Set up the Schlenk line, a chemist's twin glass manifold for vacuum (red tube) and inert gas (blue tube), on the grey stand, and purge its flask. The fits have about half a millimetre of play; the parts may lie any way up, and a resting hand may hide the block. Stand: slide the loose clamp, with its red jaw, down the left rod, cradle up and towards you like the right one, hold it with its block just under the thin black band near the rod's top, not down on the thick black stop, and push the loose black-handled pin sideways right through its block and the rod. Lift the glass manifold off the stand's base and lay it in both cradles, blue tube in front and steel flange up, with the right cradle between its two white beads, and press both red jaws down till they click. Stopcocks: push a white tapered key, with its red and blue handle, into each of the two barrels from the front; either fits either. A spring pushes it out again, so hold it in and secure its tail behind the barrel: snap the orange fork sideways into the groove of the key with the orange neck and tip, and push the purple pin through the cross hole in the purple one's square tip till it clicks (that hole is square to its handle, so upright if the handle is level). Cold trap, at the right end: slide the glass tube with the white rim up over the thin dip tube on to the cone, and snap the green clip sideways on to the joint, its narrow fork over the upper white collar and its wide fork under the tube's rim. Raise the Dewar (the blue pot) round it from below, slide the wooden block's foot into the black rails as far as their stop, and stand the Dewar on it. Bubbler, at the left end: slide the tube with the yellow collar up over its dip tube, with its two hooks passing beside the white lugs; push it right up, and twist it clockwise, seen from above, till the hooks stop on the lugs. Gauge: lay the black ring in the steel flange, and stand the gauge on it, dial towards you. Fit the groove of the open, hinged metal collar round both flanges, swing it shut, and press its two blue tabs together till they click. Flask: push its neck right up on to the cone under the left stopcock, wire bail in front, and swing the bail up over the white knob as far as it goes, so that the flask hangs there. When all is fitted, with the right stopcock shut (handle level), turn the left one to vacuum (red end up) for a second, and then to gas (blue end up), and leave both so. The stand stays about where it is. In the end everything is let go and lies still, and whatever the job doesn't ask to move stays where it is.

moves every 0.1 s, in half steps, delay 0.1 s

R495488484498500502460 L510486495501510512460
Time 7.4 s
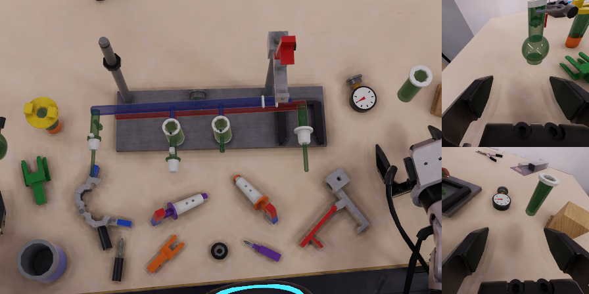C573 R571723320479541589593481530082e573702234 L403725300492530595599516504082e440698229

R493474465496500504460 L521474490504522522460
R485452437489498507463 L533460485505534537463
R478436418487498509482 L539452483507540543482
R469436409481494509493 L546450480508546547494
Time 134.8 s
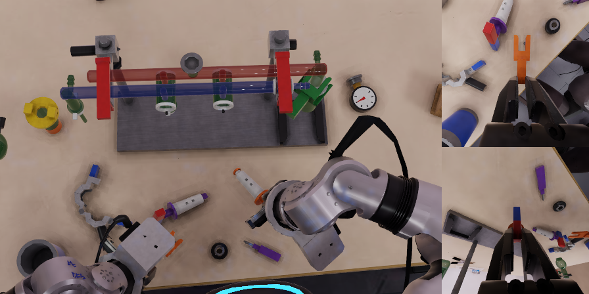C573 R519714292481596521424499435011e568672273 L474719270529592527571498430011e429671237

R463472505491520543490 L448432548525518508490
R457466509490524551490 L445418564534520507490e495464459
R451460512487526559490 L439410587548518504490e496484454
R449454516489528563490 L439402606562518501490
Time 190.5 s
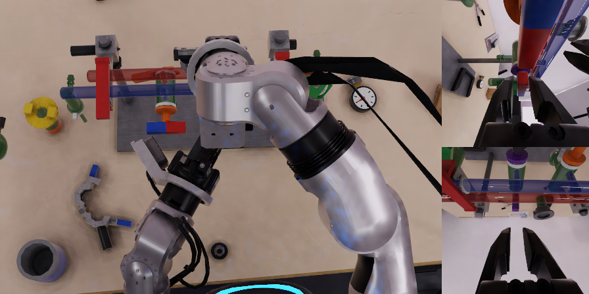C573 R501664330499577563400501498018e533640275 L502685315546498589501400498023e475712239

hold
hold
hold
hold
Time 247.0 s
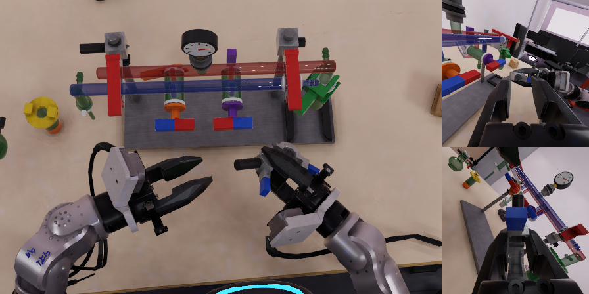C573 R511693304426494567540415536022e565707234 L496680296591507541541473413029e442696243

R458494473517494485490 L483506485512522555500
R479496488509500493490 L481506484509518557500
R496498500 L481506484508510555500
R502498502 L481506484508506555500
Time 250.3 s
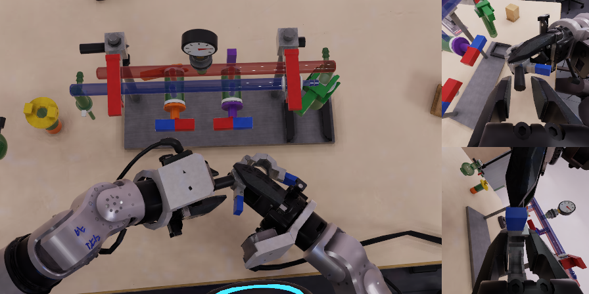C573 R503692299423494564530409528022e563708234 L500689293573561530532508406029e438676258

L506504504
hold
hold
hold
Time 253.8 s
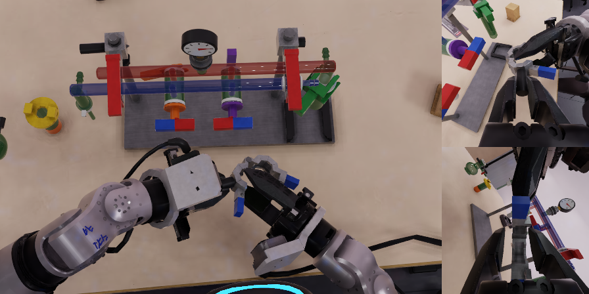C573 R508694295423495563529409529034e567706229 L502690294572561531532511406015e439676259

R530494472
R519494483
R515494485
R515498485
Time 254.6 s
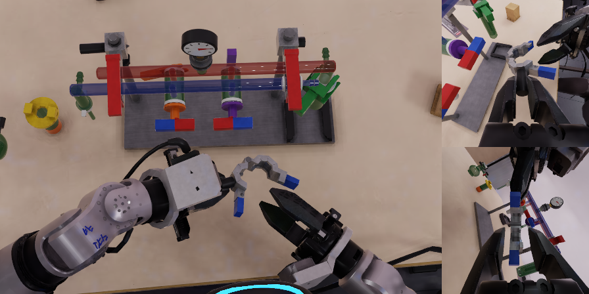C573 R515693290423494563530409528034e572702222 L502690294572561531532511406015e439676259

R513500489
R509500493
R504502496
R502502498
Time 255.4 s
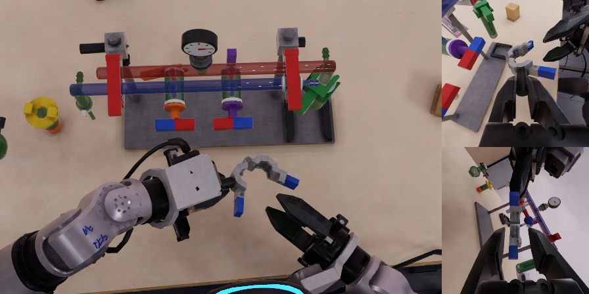C573 R517693288423493563530409528034e573700220 L502690294572561531532511406015e439676259

hold
hold
hold
R504486520486502505466
R509472541471504510466
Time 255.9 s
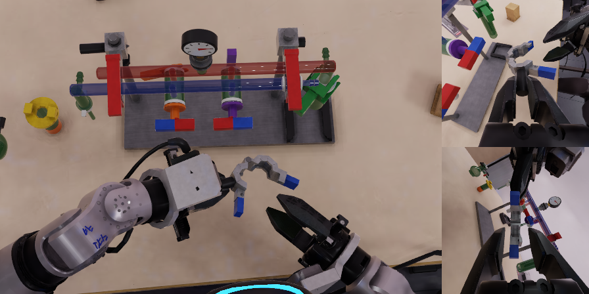C573 R517693289423495563531410530020e573700221 L502690294572561531532511406015e439676259

R528452552455508516480
R544444552444512520500
R562434551438512523500
R570426550434514525500
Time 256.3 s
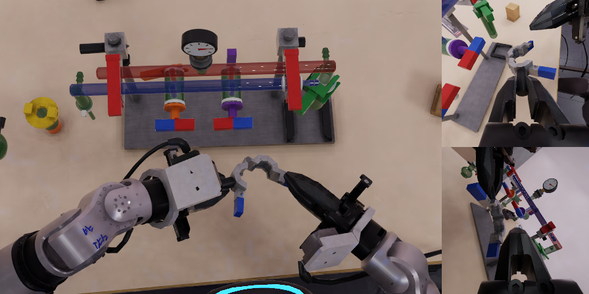C573 R523683298426505567542425552000e577698231 L502690294572561531532511406015e439676259

R566432553434514525500
R558440555434514525500
R534456577434516525500
R514464597432516525500
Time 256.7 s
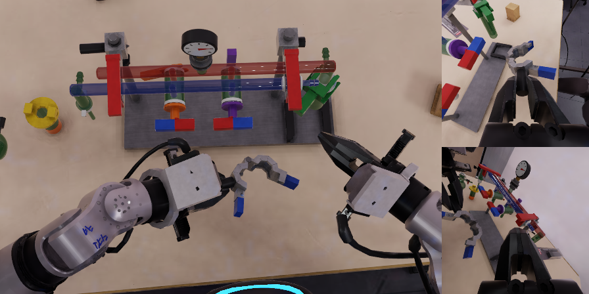C573 R531669308428519567554453570000e579688250 L502690294572561531532511406015e439676259

R481490611434516521500e465420616
R463514615438514517500
R447528608451512512500
R444528604461512509500
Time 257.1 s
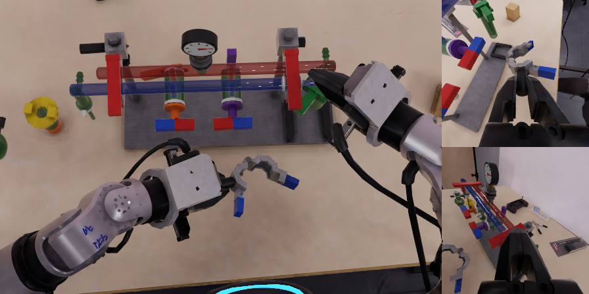C573 R523665326427531561560486578000e572676268 L502690294572561531532511406015e439676259

R457524587474512504500
R468516572482510501500
R480508553490508501500
R483500541494506502500
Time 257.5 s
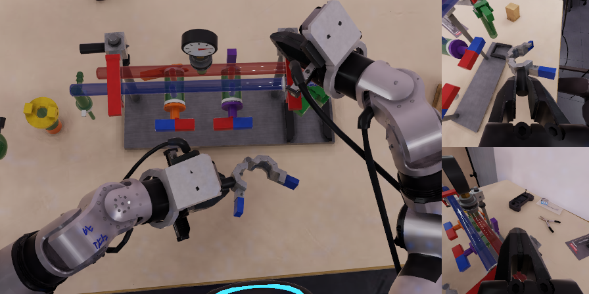C573 R515670338429538559564499577000e562672277 L502690294572561531532511406015e439676259

R492494523
R497488514
R500484506506502498500
R500482506506502498500
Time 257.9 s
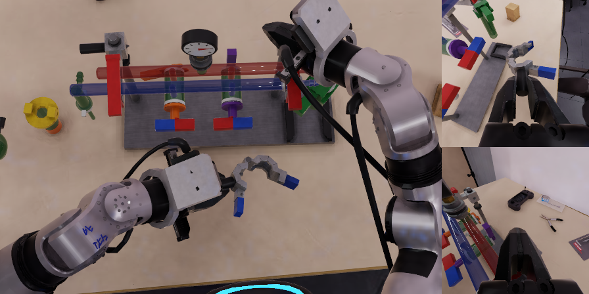C573 R514671341430540559565502576000e559670278 L502690294572561531532511406015e439676259

R498482504506500498500
R498482504
R500486504
R500492502
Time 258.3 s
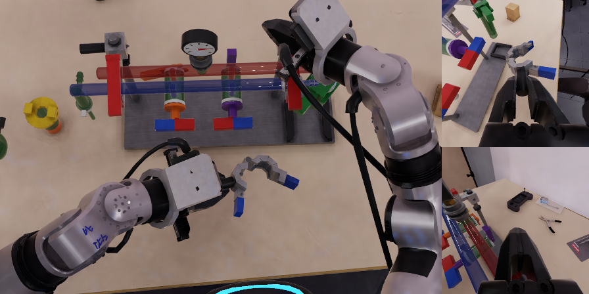C573 R513670341430539560565500576000e559670278 L502690294572561531532511406015e439676259

R500496500
hold
L492482477504496494490
L481466456509494491490
L458442450520490481490
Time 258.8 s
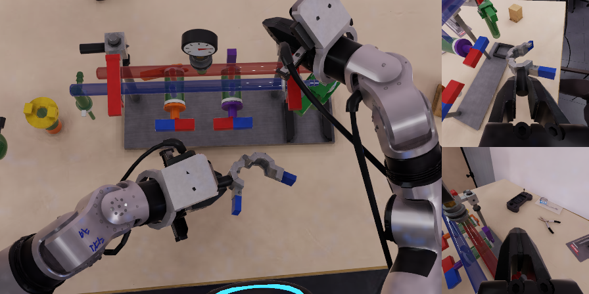C573 R514669341430539560565499576000e559669278 L500689293572560534535512407015e437676256

L439426463530484476490e450496398
L422418502536478475490e462508399
L417410532542478473490
L407414561542470477490
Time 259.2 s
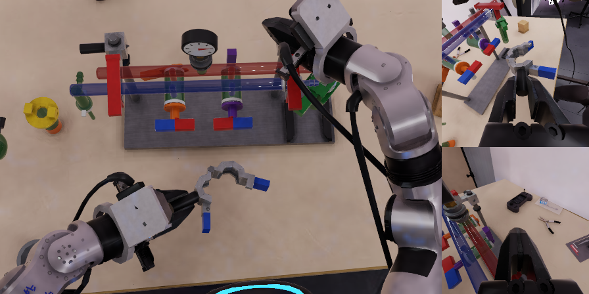C573 R513669341430539560565499576000e559669278 L487678289575542551548518414015e431678241

L394424570535464483490
L406444577523468490490
L415464585515472493490
L426486600506476496490
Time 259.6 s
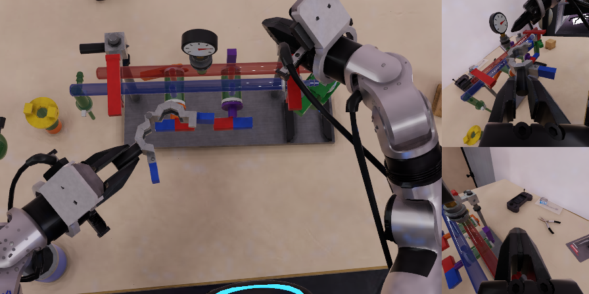C573 R513669341430539560565499576000e559669278 L473667300567526569564527428015e431680238

L431502611500476498490
L472512596496482500490
L512524577494488500490
L550524550494496502490
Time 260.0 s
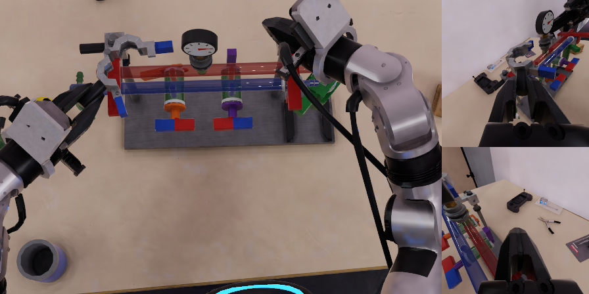C573 R513669341430539560565499576000e559669278 L465665318559522578573527437015e432677246

L566522533494498502490
L561514519
L553510512
L538506507
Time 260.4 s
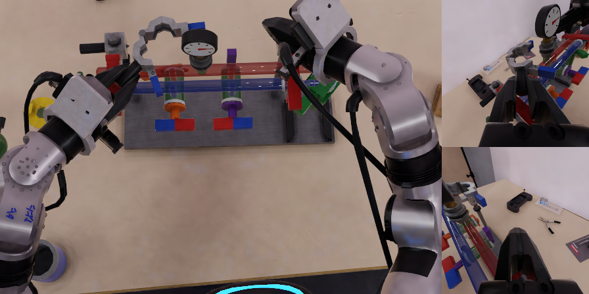C573 R513669341430539560565499576000e559669278 L475667325557524578574526438015e437678255

L532504505
L518502501
L512498499
L506498498
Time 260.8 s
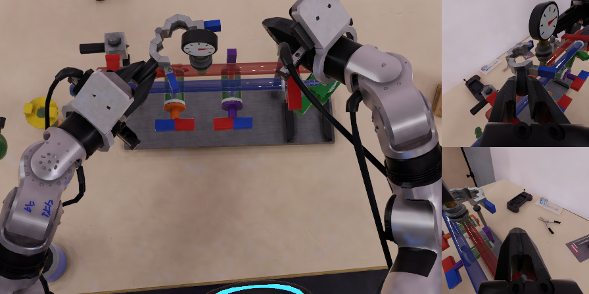C573 R513669341430539560565499576000e559669278 L478668325557525578574526438015e438678257

L506496498
L506496498
L506494498
L506496498
L504498498
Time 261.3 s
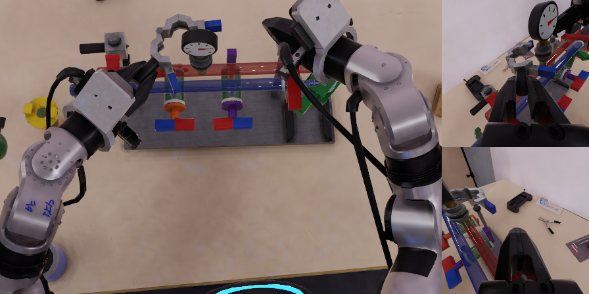C573 R513669341430539560565499576000e559669278 L479668325557525578574526438015e438678257

hold
hold
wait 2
L511500493
L519500487
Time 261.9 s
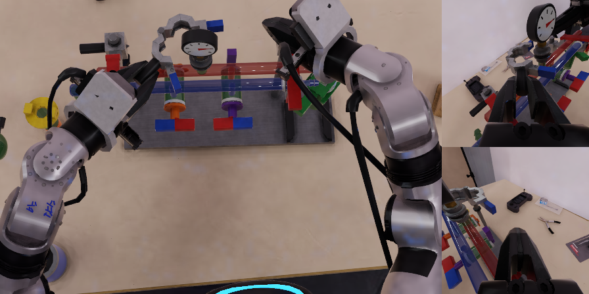C573 R513669341430539560565499576000e559669278 L479668325557525578574527438015e439679257

L523500484
L517498487
L515498491
L514496495
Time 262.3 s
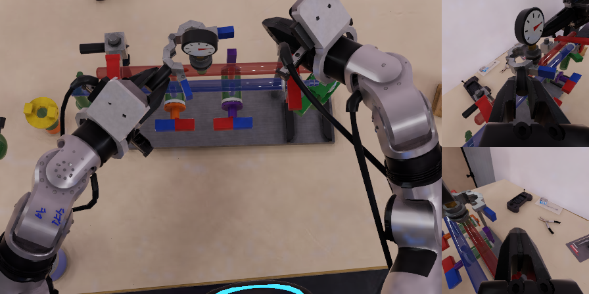C573 R513669341430539560565499576000e559669278 L483668323557525578574527438015e439679258

L516498495
L516498495
L512500495
L508500497
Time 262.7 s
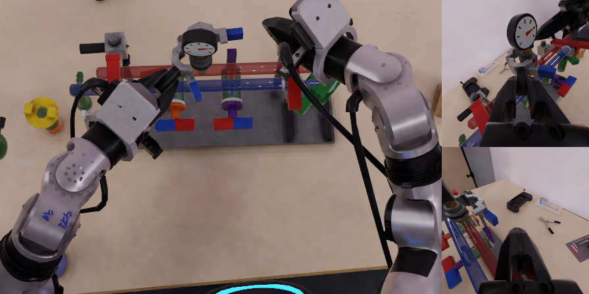C573 R513669341430539560565499576000e559669278 L486668322557524578574527438015e441680259

hold
hold
hold
hold
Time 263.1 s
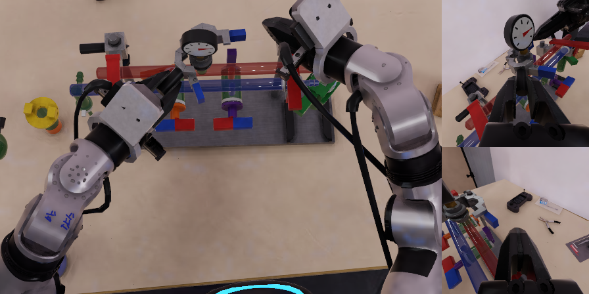C573 R513669341430539560565499576000e558670279 L486668322557525578574527438015e441680260

R491500507500506500500
R485500513500512500500
R483500515500514502500
R491502511500510500500
R493502511500508500500
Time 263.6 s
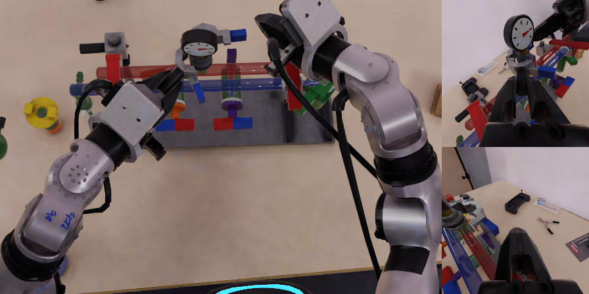C573 R511669343434538564569499572000e556670280 L486668322557525578574527438015e441680260

R491500511500508500500
R487502511500510500500
R489502511500510500500
R491502509500508500500
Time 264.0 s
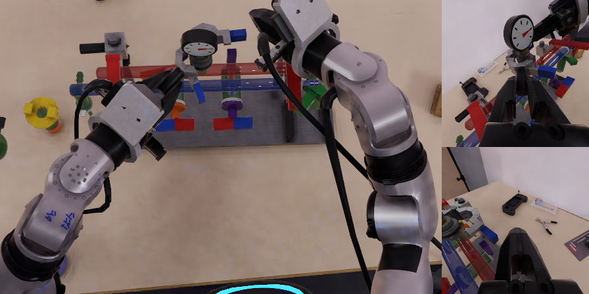C573 R509669344436538567572499569000e554670280 L486668322557525578574527438015e441680260

R495502508
R498502504
hold
hold
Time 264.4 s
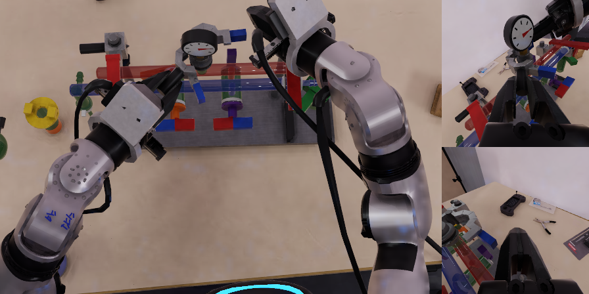C573 R509669345438538569574499567000e552670280 L486668322557525578574527438015e441680260

R496502500
R496502500
hold
L504500500
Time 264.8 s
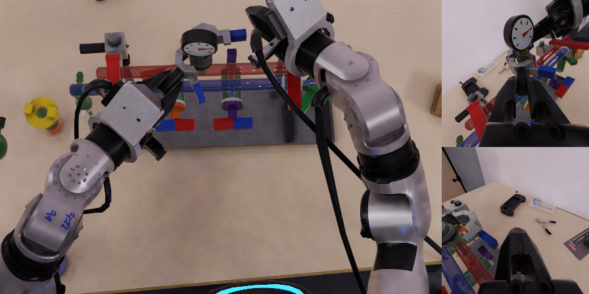C573 R508669345438538569574499567000e552670280 L486668322557525578574527438015e441680260

L508500503
L512502503
L512502503
L512504505
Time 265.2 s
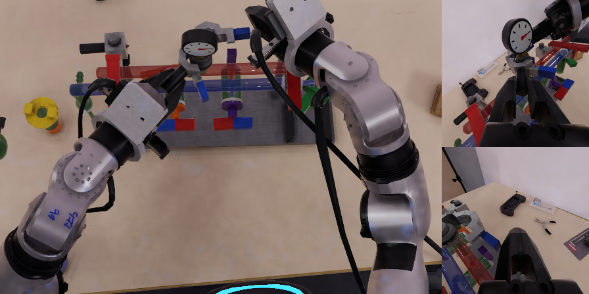C573 R508669345438538569574499567000e552670281 L488667322557524579574527438015e442680261

L516504505
L516506503
L514506499
L506500500
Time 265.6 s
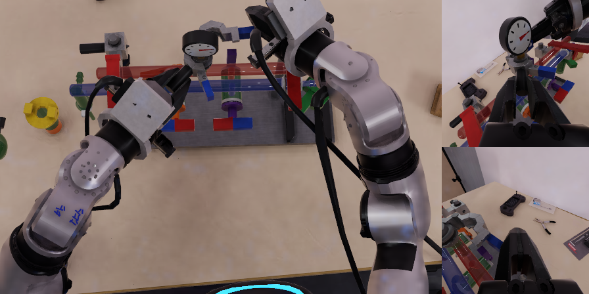C573 R508669346439538569575499566000e552670280 L489668323557525578574526438015e443680262

L504500498
L504500498
L504500498
L504500498
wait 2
R504502478500506500500
R505502456500514500500
R505500440504520506500
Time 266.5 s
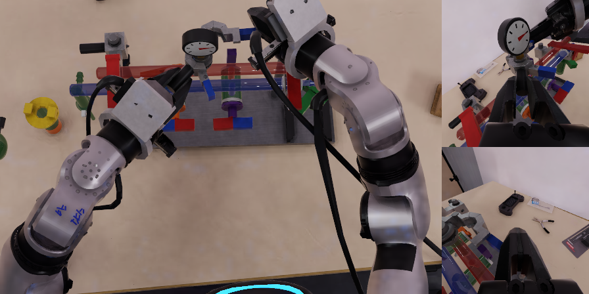C573 R510669343443538573578498563000e550674280 L489668323557525578574526438015e443680262

R503496436509524511500
R495494435517526513500
R503492442523532514500
R506492450525536512500
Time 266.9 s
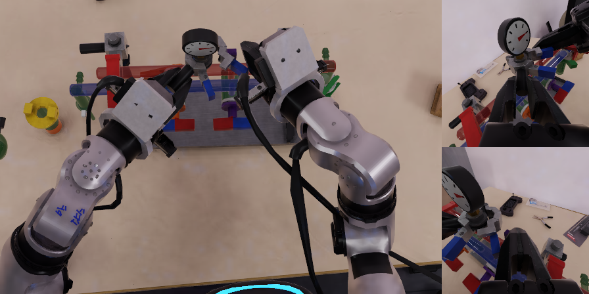C573 R507669332450528582586501552000e543685276 L489668323557525578574527438015e443680262

R496494452525534510500
R485496459521528508500
R482496469520522504500
R492498477514518501500
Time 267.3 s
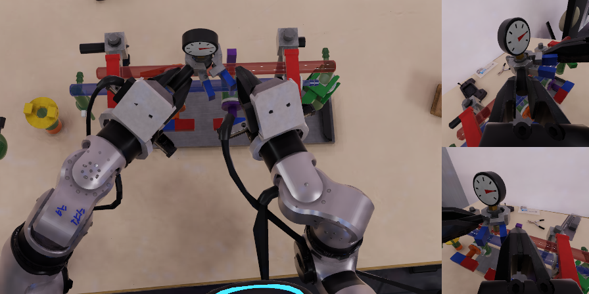C573 R505668325462515591592501538000e535694271 L489668323557525578574527438015e443680262

R494500477510512501500
R498504472504506500500e497512488
R501506468e499510490
R495510465498496498500
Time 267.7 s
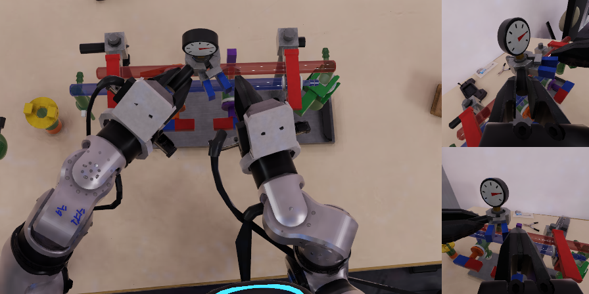C573 R505667320469508595595500531000e532696268 L489668323557525578574527438015e443680262

R490512475
R489512483
R485512489
R483512489
